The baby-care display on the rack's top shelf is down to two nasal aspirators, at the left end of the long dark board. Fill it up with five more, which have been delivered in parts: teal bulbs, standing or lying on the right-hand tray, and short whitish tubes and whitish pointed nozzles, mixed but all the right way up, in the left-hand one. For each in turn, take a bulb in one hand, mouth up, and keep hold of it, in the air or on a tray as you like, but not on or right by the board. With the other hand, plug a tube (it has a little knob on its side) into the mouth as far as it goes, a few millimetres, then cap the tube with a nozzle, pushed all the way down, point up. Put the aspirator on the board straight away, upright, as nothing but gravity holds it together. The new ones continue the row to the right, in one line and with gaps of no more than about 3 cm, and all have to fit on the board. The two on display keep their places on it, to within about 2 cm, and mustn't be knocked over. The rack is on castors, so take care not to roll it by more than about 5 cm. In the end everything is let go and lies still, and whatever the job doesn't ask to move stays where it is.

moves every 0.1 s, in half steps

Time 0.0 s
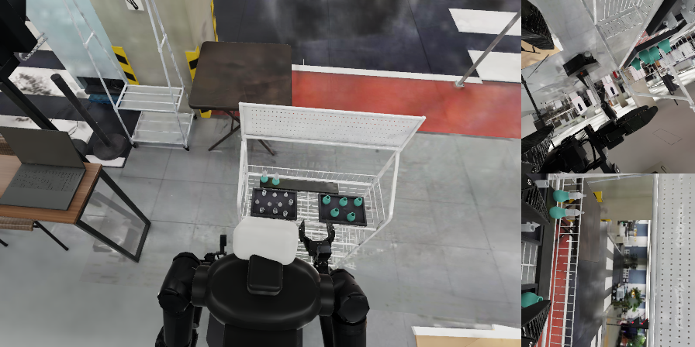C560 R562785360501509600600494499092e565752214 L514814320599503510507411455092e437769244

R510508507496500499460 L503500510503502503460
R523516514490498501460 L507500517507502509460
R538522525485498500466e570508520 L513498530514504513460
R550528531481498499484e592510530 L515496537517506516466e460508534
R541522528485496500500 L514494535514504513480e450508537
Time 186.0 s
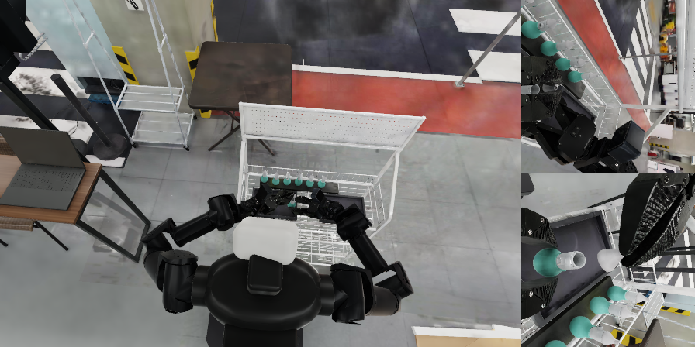C560 R539811385429559539549500587037e612756280 L540781384581536545548500413006e410757316

L504510499
L502510499502504499495
L502512499
L498520501
L498514499500502500495
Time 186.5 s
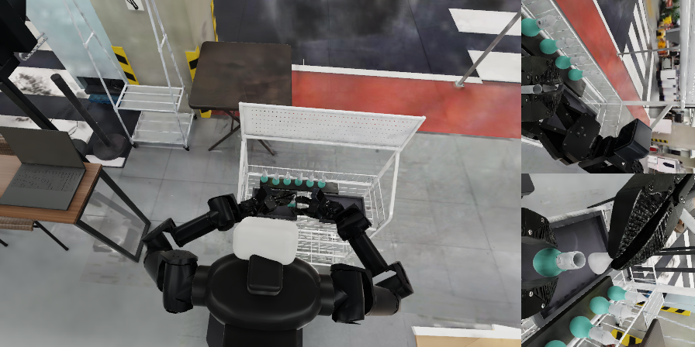C560 R539811385429559539549500587037e612756280 L541784384583535543546501411006e411757316

L499510496
L498506501
L499504498
hold
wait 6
L495508495498502499495
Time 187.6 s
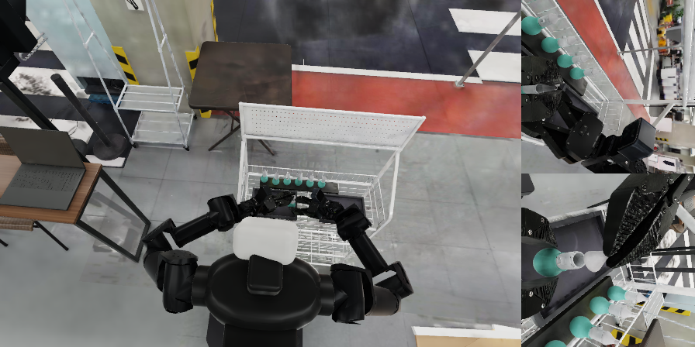C560 R539811385429559539549500587037e612756280 L541785383583535542545501411006e410758315

L490516493495502497495
L489520497
L496516499
L502508501
L505506503
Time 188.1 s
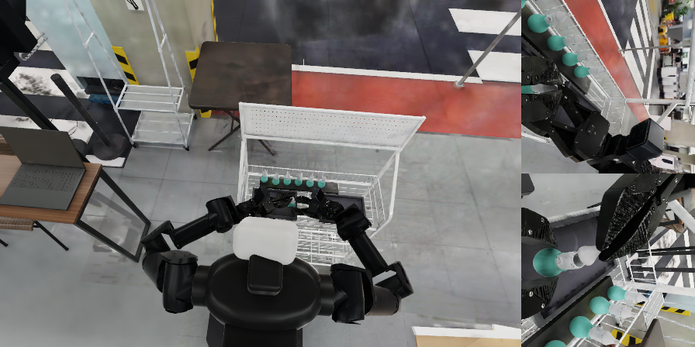C560 R539811385429559539549500587037e612756280 L539788383584535542545499411006e409758314

L507502502
L507500504
L505498505496500507495
L505498505494500514495
L508492506494500514495
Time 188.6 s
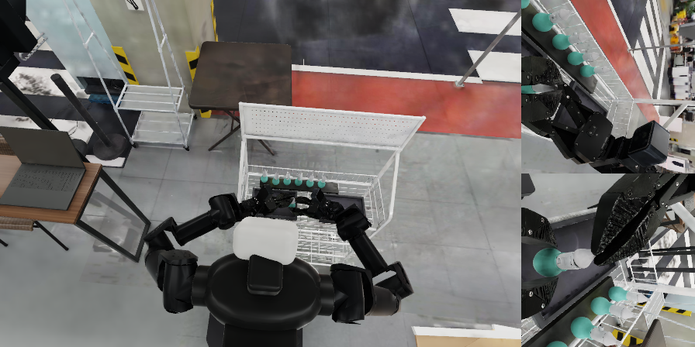C560 R539812384429559539549500587037e612756280 L541789383581543540545498411006e412757318

L508492506492500515495
L505494505492500517495
L505494505494500516495
L505496505492500515495
L504498507492500515495
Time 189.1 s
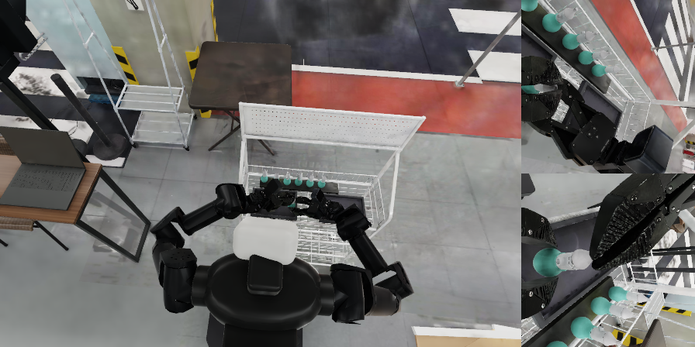C560 R539812384429559539549500587037e612756280 L542789383574556537545498411006e419755325

L504500507492500517495
L504502505492500517495
L501502504492500517495
L499506504492498517495
L499508504493498512495
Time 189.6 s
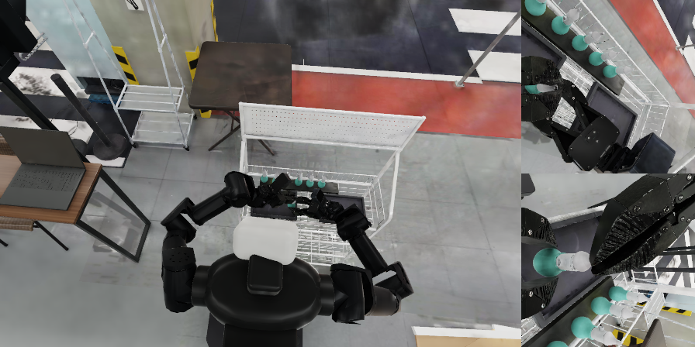C560 R539812384429559539549500587037e612756280 L543789384564569533546499411006e429752333

L499510502493500512495
L496510499496500507495
L496510499
L493510498
L493510498
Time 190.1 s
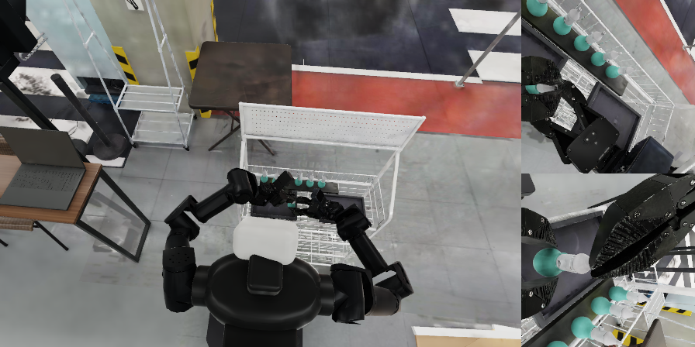C560 R539812384430559539549500587037e612756280 L543789385562571532546499411006e431751334

L495510497
L495510497
L495510497
L495510497
L495506497499500498495
L495502497502500491495
L494502493505502488495
R502504499 L493502491506502486495
R502506499 L496502493506502486495
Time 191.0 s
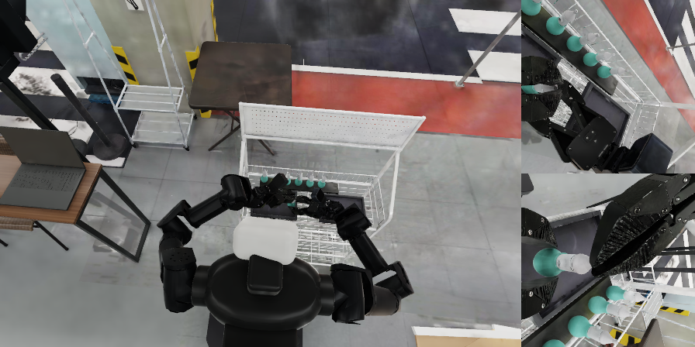C560 R539811385429558540549500587037e612756280 L543788385569564534546498411006e425752331

R501506498 L494502493506500486495
R503508495 L496502495504500491495
R503508495 L498506494
R503508495
R501508496
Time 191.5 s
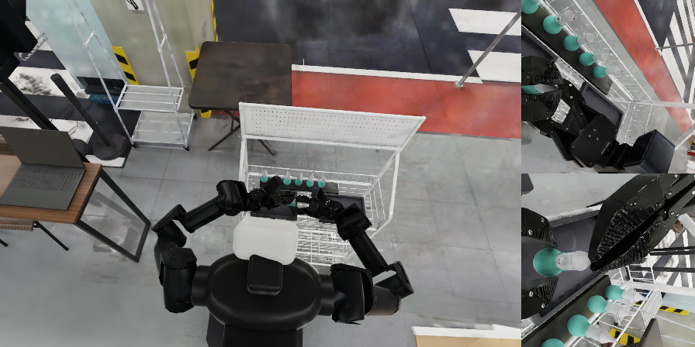C560 R539810385429558540549499587037e612756280 L542788384573558536546498411006e421754328

R501508496
R503510495
R503510495
R501508496
R501508496
R503510495
R503510495
R501508496
R501508496
R503510495
R503510495
R501508496
R501508496
R503510495
R503510495
R501508496
R501508496
R503510495
R503510495
R501508496
R501508496
R503510495 L500502500496500509495
R503510495 L502506501494500516495
R499506496 L505502505492500517495
R499506496 L502506506490498517495
R499506496 L501508504492498517495
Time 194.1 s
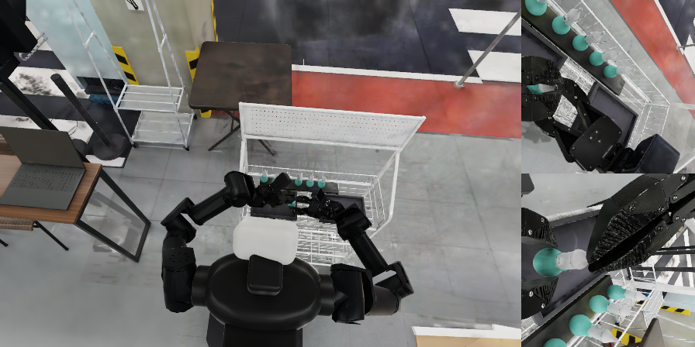C560 R539811385429559540549500587037e612756280 L543789384565569532546498411006e429752333

R499504496 L501510502492500515495
R499504496 L500508500494500508495
L496506501e499488511
L496506501e493490506
L496506501
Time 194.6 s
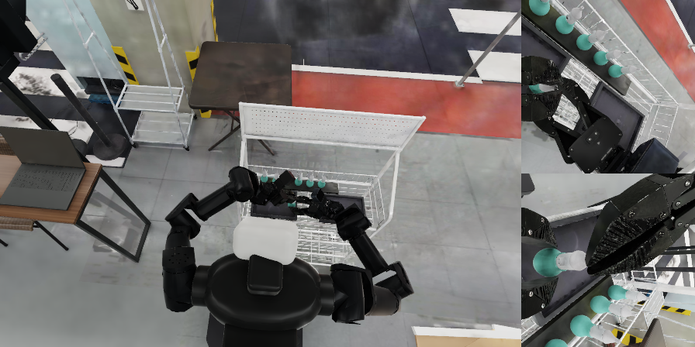C560 R540812385430559540549500587037e612756280 L543790385561573530546498411006e433749336

L496506499
L496506499
L496506499
L496506499
L496506499
L496506499
L496506499
L498504501
L498504501
L498504501
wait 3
L498502501501500502521
L498502501501500502521
L500500500500500500516
L505492503501500498506
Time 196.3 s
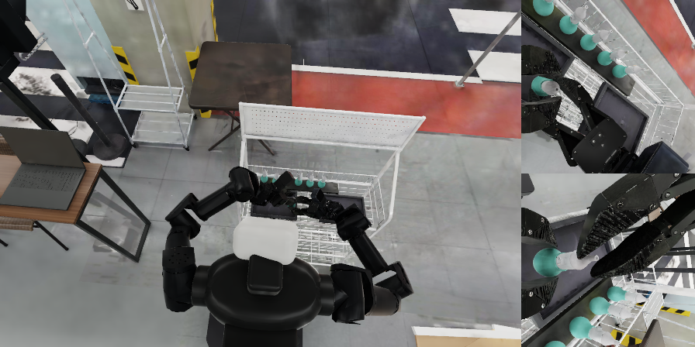C560 R539811385429559539548500587037e612756280 L542791384560575530546498411024e433749336

L504492501
L504492501
L504492501
L504492501
L504492501
L504492501
L498482499
L491472496
L470466488501500498500
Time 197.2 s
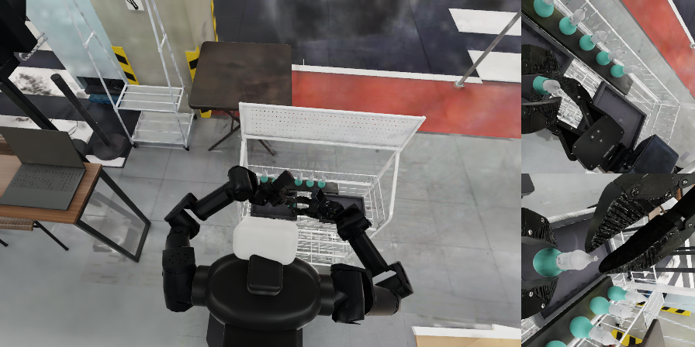C560 R539812385429559539549500587037e612756280 L541788383560574530546498411025e431749336

L453464480505500495500e433484492
L463476486e438480495
R510500506500504500490 L455494481505502496500
R517500510500506500490 L446496472506502492500
R519502509500506500490 L437506470505500495500
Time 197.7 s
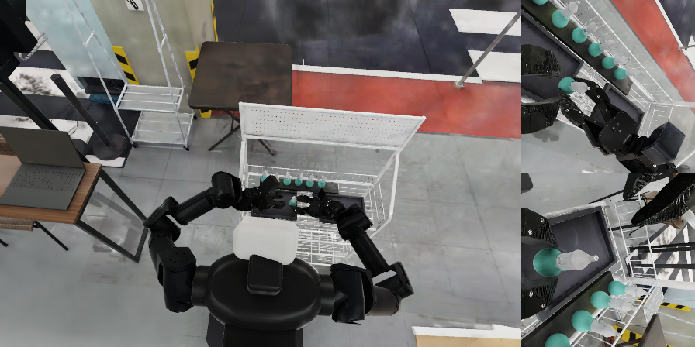C560 R541811386430559541551500586037e612756279 L528784378564569533546500411025e414747331

R538504516498512501490 L455502473505502495500
R558502527498520501490 L465500479503502495500
R550502521499516498490 L476500488
R547502520499514498490 L491500496
R555502526498518501490
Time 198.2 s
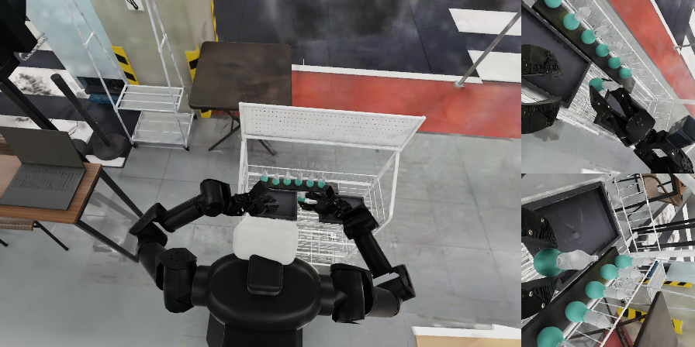C560 R553811393437559550563500578037e613756278 L522785374566567533545500411025e405746324

R562504528498520501490
R560504529500520500490
R562502528500522500490
R558502527498520501490
R558502529498520501490
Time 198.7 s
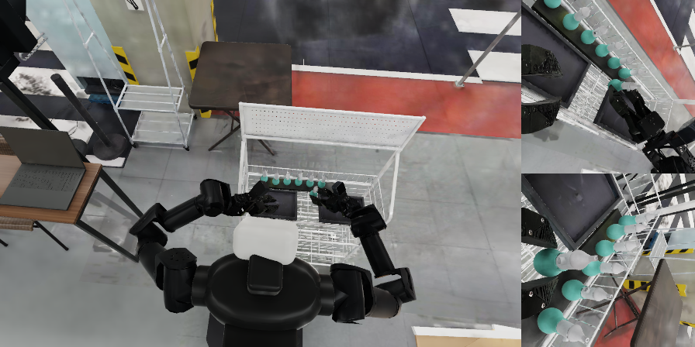C560 R570812400448560561576500565037e613756278 L522784374566567533545500411025e405746324

R561500533501522502490
R561500531501520502490
R560502529498520501490
R563500532500520500490
R559496531500518500490
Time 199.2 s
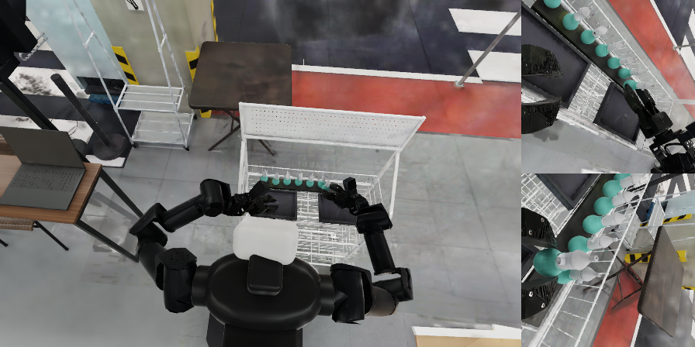C560 R586812408460560569587501550037e611756280 L522784374566567533545500411025e405746324

R559502531500516500490
R555502534500512500490
R550504530500510500490
R530502519
R508518512
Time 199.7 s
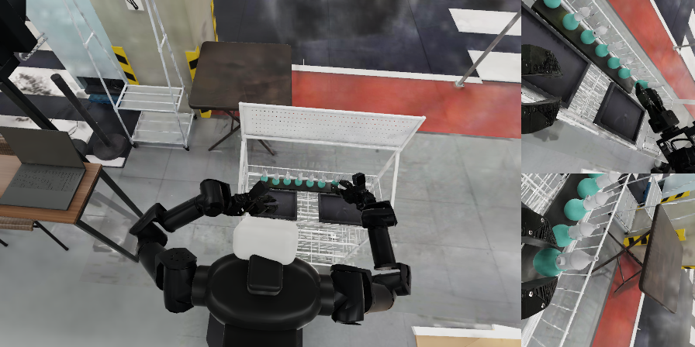C560 R598812415466560573591501542037e611756285 L522784374566567533545500411025e405746324

R499528513
R494530510
R498522509
R496516507
R497516503
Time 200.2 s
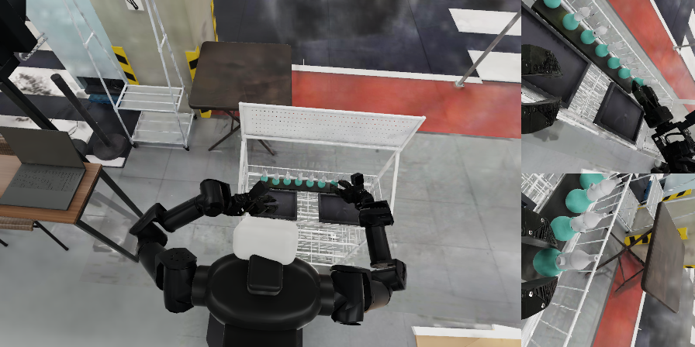C560 R598817418466560573591501542037e608757288 L522784374566567533545500411025e405746324

R496516499
R496516499
R494514500
R494514500
R496508499
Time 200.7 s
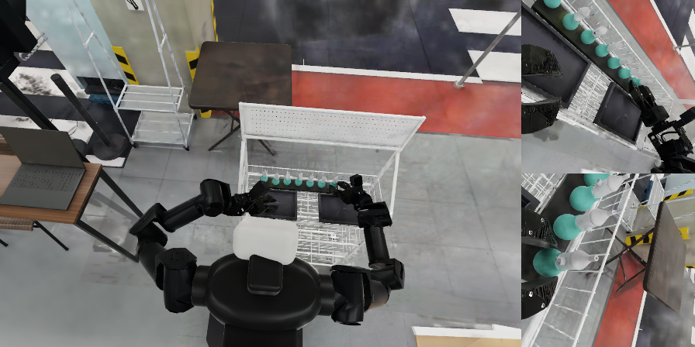C560 R598821418466560573591501542037e607758289 L522784374566567533545500411025e405746324

R496504499
hold
R496502499
R496500499
R496500499
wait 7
R500502500500500500514
R500500500500500500513
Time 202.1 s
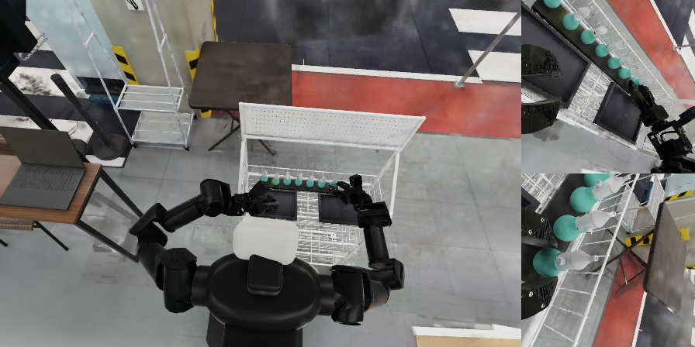C560 R597821418466560572591501542038e607758289 L522784374566567533545500411025e405746324

R500500500500500500511
R500500500500502500505
R504494493
R506488486
R516476477
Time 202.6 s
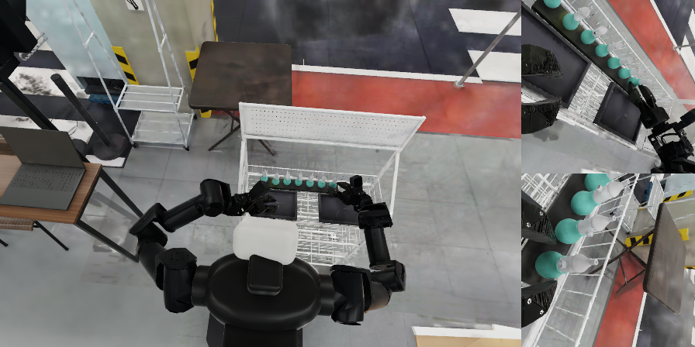C560 R597820416466560572591501542049e608758288 L522784374566567533545500411025e405746324

R520466467
R520450453
R515440442
R507438442
R501444446
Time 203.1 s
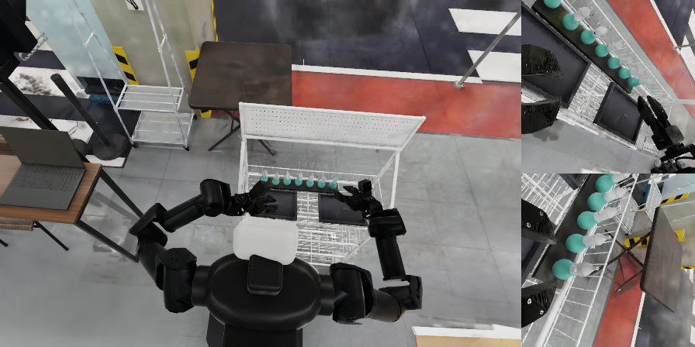C560 R600806403466560573591501542049e616753273 L522784374566567533545500411025e405746324

R499460461
R501472475
R503488487
R505496496
R504500501
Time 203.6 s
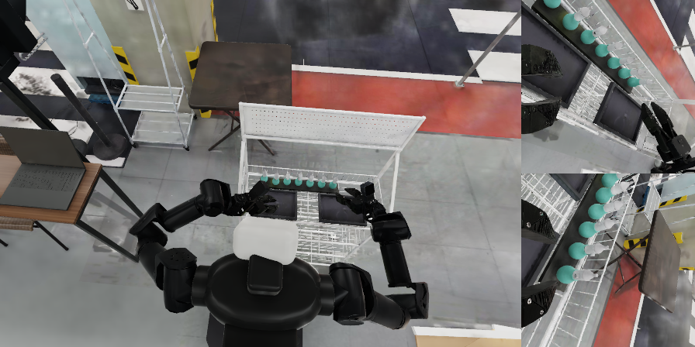C560 R600802398466560573591501542049e617751268 L522784374566567533545500411025e405746324

R504498501
R504498501
R504500501
R504500501
R504498501
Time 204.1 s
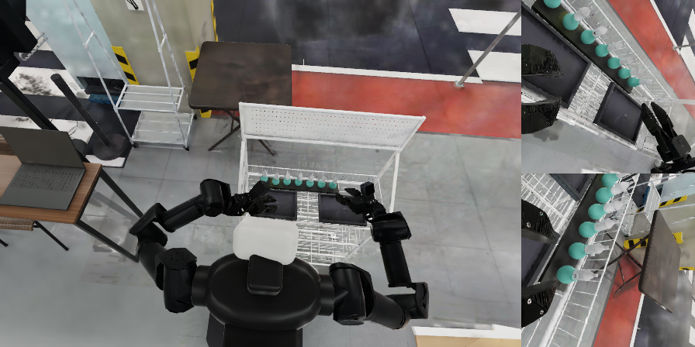C560 R600802398466560573591501542049e617751268 L522784374566567533545500411025e405746324

R504498501
R504500501
R504500501
hold
hold
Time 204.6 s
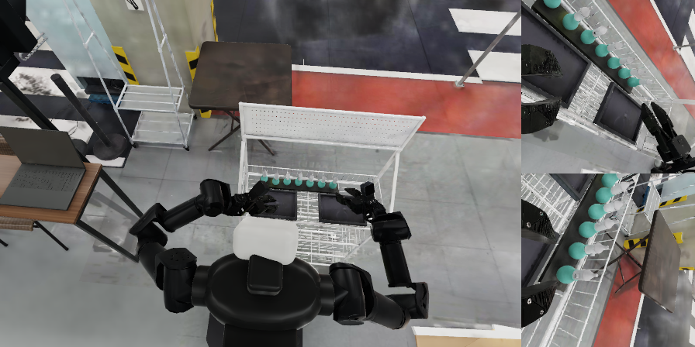C560 R600802398466560573591501542049e617751268 L522784374566567533545500411025e405746324

hold
hold
hold
hold
hold
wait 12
done
